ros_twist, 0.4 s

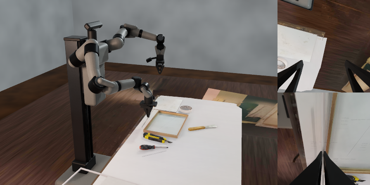R 404 -70 59, 0 -2 -100, 100 6 0, 4. L 319 459 207, 0 0 -100, -29 96 0, 89. Camera 930 -1647 823, -33 88 -34, 94 35 0

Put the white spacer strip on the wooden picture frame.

right_twist: {linear: {x: 0.178, y: 0.039, z: -0.008}, angular: {x: 0.02, y: 0.03, z: -1.22}}
right_gripper: {position: 0.000}
left_twist: {linear: {x: 0.000, y: 0.000, z: 0.000}, angular: {x: 0.00, y: 0.00, z: 0.00}}
left_gripper: {position: 0.089}
